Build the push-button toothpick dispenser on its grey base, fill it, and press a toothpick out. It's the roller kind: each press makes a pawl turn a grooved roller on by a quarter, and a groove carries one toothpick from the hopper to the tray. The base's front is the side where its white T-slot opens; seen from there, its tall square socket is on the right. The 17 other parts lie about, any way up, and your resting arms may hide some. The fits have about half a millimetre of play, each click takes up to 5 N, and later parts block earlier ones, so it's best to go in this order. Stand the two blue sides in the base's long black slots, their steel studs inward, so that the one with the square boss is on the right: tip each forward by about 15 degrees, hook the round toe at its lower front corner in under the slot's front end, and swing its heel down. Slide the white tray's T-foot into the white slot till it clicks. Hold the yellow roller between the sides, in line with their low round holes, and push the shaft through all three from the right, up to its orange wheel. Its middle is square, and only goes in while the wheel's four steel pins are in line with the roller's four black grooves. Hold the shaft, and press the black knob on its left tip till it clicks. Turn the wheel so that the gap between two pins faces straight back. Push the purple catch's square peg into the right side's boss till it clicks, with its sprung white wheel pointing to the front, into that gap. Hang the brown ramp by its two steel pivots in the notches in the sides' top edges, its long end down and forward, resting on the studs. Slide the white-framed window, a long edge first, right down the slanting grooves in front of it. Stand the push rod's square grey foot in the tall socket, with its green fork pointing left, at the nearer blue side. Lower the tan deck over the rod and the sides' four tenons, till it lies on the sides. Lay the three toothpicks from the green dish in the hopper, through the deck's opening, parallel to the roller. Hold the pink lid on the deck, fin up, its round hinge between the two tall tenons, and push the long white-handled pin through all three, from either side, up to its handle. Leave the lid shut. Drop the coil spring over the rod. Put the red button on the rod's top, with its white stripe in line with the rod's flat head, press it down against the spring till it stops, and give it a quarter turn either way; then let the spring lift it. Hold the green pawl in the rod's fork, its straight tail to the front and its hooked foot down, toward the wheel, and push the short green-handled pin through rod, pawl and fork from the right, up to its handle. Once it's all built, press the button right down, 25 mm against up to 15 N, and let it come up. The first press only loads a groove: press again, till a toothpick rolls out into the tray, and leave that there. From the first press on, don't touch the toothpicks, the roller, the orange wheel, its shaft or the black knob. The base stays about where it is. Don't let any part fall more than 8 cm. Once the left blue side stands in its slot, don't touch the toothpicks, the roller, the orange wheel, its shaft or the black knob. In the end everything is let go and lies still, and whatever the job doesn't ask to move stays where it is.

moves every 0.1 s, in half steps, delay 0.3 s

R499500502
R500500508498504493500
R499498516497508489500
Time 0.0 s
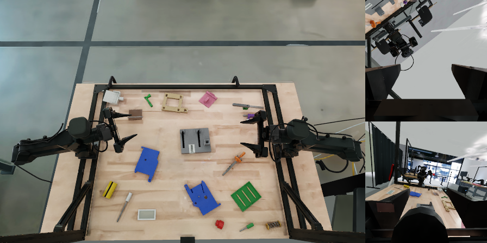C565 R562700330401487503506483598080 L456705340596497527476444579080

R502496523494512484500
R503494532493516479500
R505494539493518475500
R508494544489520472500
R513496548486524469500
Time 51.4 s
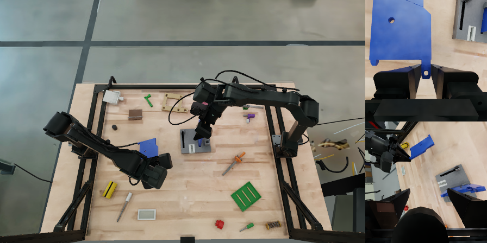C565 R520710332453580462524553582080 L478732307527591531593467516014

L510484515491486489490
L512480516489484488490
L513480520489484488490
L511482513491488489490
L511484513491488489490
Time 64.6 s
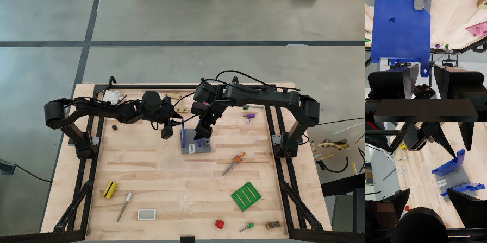C565 R521711332453580462526553581080 L506724353587549506492502600023

L490498497
L490498499
L490496499
L494498500
L496500501
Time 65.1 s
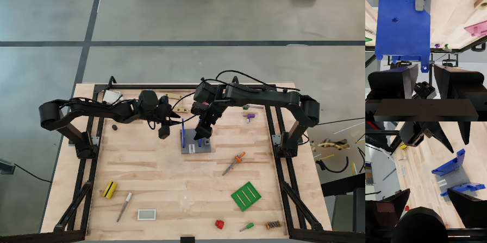C565 R521711332453580462526553581080 L502722353587549506492502600023

hold
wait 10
R497494512 L491498504501500502500
R494490521500504500500 L483498508502498507500
R492486527500506500500 L476498510504496509500
R492488527500508500500 L476498510506496508500
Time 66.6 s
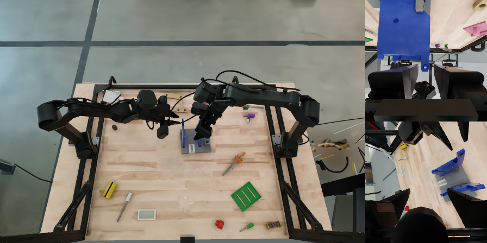C565 R521711332453580463526553581080 L501722353587549506492502600023

R494488527500506500500 L476498512506496508500
R494490527500506500500 L478498512504496507500
R492490527500506500500 L478496512504496509500
R495492519 L485496508505498505500
R493498519500504500500 L485498508505498505500
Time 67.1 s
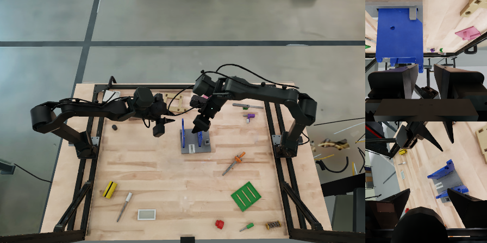C565 R519708339451580465530553579080 L495721355583555510490498599023

R490500522502506501500 L485502510504498507500
R486502527 L482504512504498509500
R487502530499504502500 L482502512504498509500
R488502528499506502500 L482504512504498509500
R488500526 L483502510504498507500
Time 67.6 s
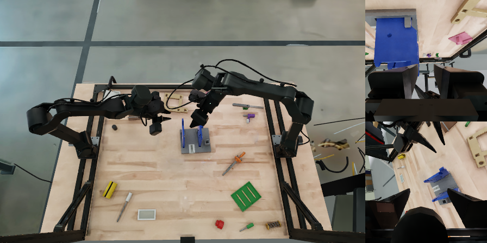C565 R517707344450580468533553578080 L491721357579560513489494599023

R486500527501506502500 L480502511504498507500
R488502526 L483502510504498507500
R487506523501504502500 L483504510504498509500
R485506525505502505500 L483504510504498509500
R487506525506504508500 L482504513504498509500
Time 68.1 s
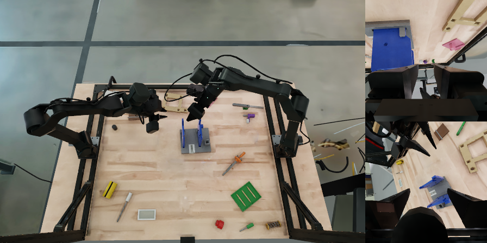C565 R514707351447579470536553577080 L486722360574565516488490599023

R486506527506504508500 L482506513504498509500
R486508527506502508500 L480506511503498511500
R486508527506502508500 L480504511505498512500
R486508527506502508500 L482504512505498510500
R491506516 L488502507503500505500
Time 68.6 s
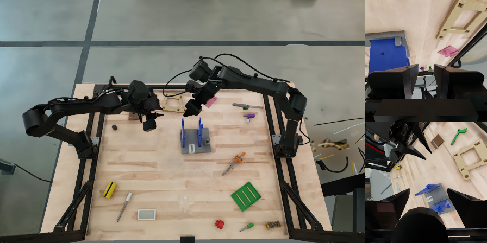C565 R510709357442577475535552578080 L481723363569570519488486598023

R491506516505502505500 L485504510502498507500
R491508518508502509500 L480506513503498511500
R487510523509502511500 L475508516502498515500
R487510523509502511500 L475506516504498516500
R487508523509500511500 L475508516504500514500
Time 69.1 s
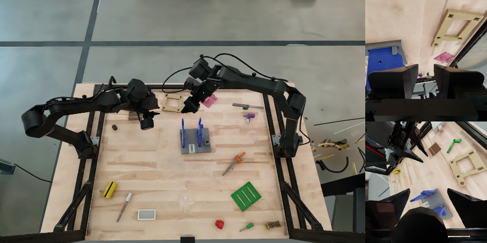C565 R508711362437575479534550580080 L477724365563575521488482598023

R491508518508500509500 L482506513504500509500
R491508516508500509500 L482506513501498511505
R489510516510502509500 L478506512501498513505
R491510518509502511500 L475508516502498515500
R491510518509500511500 L475510516502500513500
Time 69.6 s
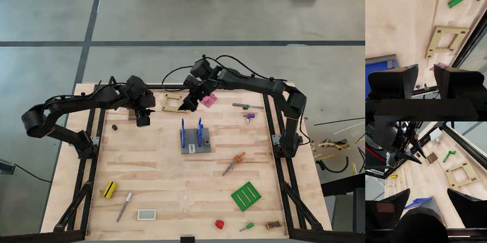C565 R505713368430570485530547583080 L471726369554581524490478597024

R491508518509500511500 L475510514502500515500
R492508512508500509500 L482506512501500511500
R492508512508500509500 L482506513501500511500
R492512512508500509500 L477508514501500513500
R491512516510502509500 L475508516500500515500
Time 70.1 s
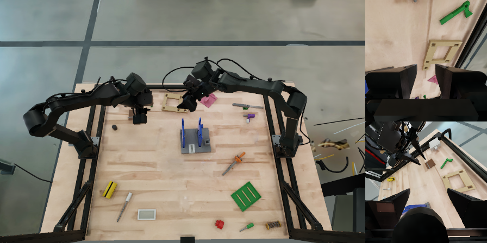C565 R502715372424564491526543586080 L465728373544586525492476597027

R492510514509502511500 L475508516502498515500
R492512514509500511500 L475510516502498515500
R493508510508500509500 L482506513501500511500
R493510510509500507500 L480506513499500510500
R492510512510502509500 L478508512499500512500
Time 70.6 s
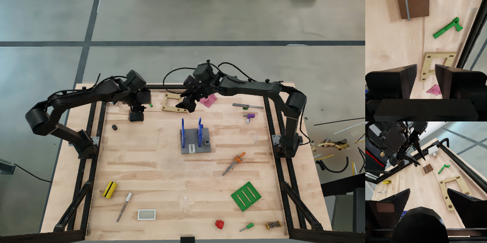C565 R500718375419558497524538589080 L459729376534590526495474596027

R492514512510500509500 L475510514498500514500
R493512510509500511500 L475510516500502515500
R492510512511500512500 L475508516500502515500
R495510509508500509500 L480508513499500512500
R495510509509502507500 L482508513497500512506
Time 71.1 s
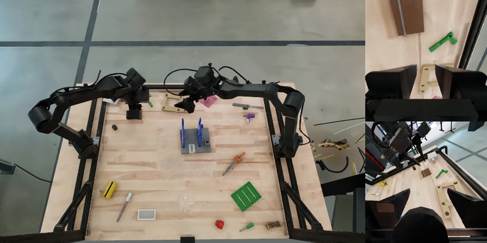C565 R498721378414552501521533592080 L453731379525594525498475597027

R495512509508502509500 L479508515499500512506
R493514509510500509500 L475508516498502514500
R493514510510500509500 L475510514496502513500
R493514510510500509500 L475510516496502513500
R495510509508502509500 L480508513499500512500
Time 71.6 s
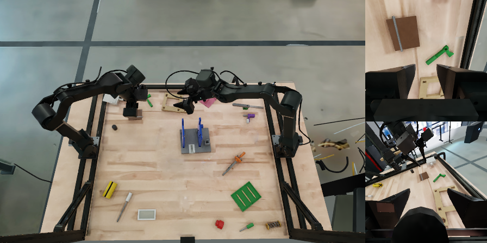C565 R497723380411544506519527594080 L448733383515596523502476597032

R496510507508502509500 L480508513497500512500
R496512507510500509500 L478510512497500512500
R494514507510500509500 L475510516496502513500
R493514509510500509500 L477510514494502513500
R493512509509502511500 L477510514494502513500
